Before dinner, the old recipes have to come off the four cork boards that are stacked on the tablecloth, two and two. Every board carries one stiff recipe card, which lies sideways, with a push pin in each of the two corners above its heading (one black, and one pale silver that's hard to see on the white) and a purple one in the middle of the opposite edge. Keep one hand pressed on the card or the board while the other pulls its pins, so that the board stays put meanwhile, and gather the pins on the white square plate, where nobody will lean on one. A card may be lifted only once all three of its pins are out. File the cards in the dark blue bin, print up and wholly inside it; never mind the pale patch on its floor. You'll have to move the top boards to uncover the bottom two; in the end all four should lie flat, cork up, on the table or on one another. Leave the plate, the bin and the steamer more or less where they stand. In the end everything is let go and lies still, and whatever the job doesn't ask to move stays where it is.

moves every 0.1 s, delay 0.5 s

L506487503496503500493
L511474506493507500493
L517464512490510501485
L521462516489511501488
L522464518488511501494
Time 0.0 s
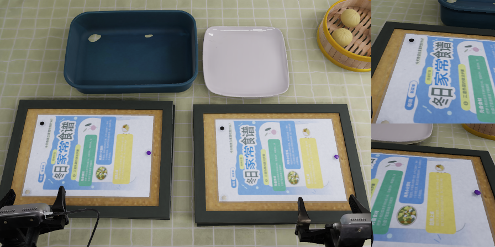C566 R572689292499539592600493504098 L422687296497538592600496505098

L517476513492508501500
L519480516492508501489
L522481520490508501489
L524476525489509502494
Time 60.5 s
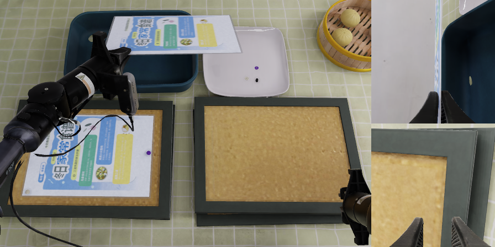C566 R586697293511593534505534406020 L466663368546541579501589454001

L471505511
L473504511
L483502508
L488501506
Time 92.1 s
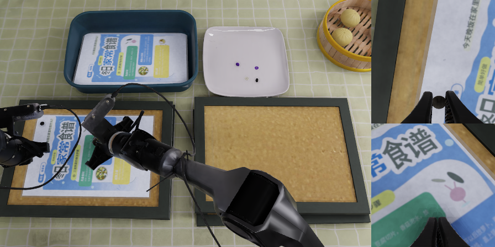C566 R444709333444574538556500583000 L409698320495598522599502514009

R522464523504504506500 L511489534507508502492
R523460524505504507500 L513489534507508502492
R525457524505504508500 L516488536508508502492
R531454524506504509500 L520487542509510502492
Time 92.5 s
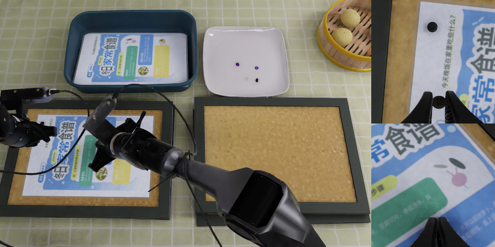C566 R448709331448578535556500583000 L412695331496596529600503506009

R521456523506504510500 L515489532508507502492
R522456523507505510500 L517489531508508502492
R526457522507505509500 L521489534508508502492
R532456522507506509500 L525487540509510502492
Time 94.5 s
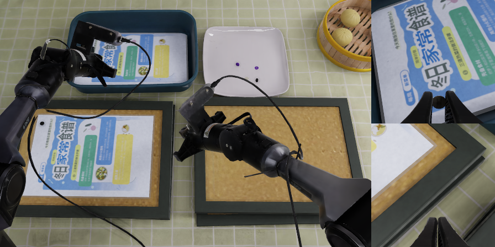C566 R500697332454579541569504572000 L447686377510581557594512467009

R519473514509506505500 L533490518508507500492
R511473516509505505500 L534491516508507500492
R504472517510504505500 L537491517508507499492
R502473517509503504500 L543491519509509499492
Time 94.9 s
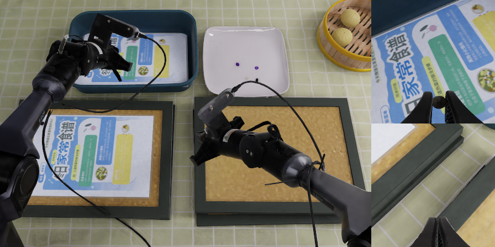C566 R508696330455578543572503569000 L457686383515578561591514460009

R502474517509503504500 L534491514508507499492
R502473517509503505500 L535492512508507499492
R501476516508503504500 L539492512508507499492
R499483512506502503500 L546492514509508499492
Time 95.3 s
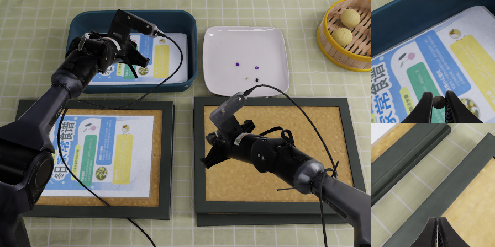C566 R512696329456578545574503567000 L468686388520574564587516454009

R499490507503501502500 L536492510507507499492
R500497502 L536493508507507499492
L538494508507507499492
L546494508508508498492
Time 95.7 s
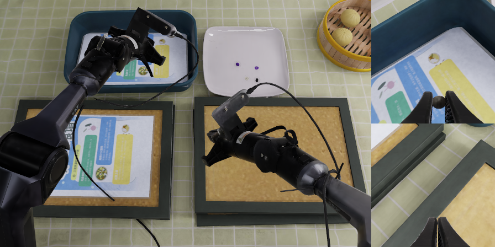C566 R513692331455575549575502566000 L478686391526570567584518448009

L538494505507506498492
L538495503507507498492
L540496503508507498492
L546497503508508498492
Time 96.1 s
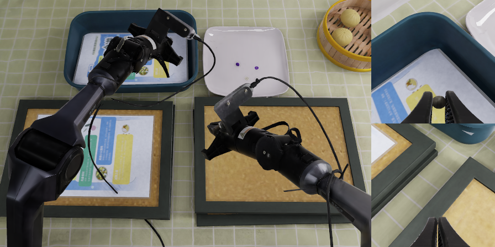C566 R513690333455573552576501565000 L490687394531566568579521443009

L536495502507506498492
L537497499506507498492
L538498499507507498492
L544501498507508498492
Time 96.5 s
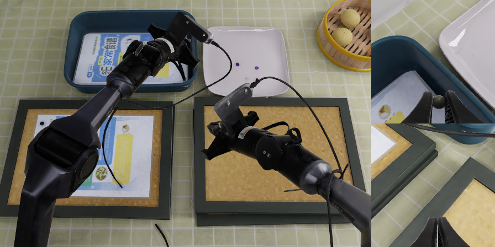C566 R513690333455573552576501565000 L502689394537562569575523438009

L536499497506506498492
L536502494505506498492
L537504494505506498492
L539505493506507498492
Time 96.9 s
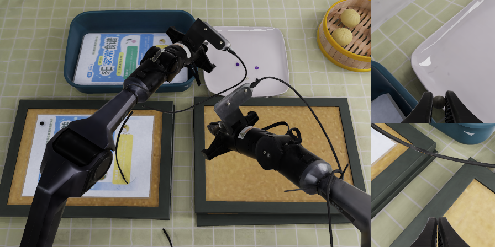C566 R513690333455573552576501565000 L513692394542559569571526434009

L533503494505506498492
L526505495504504499492
L519504498503503499492
L516504498503502498492
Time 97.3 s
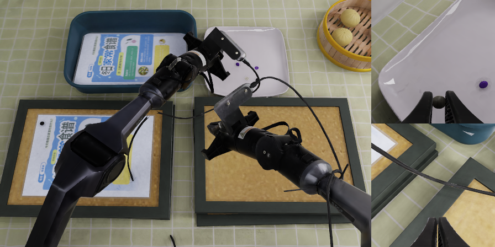C566 R513690333455573552576501565000 L524697392548557567566527430009

L515503498502502498492
L513500499503502498492
L511497500503501498492
L510496501502501498492
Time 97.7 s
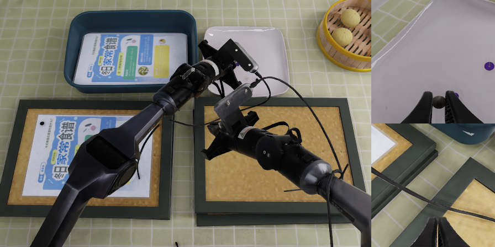C566 R513690333455573552576501565000 L532703390551556566562529427009

L509496502502501498492
L508497502
L507499501
L507498500
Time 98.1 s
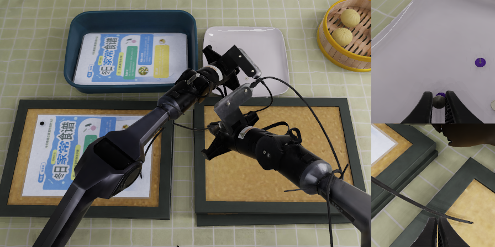C566 R513690333455573552576501565000 L534707389551556565561529426009

L506495499
L505492499
L505491498501500498527
L505491498501500498527
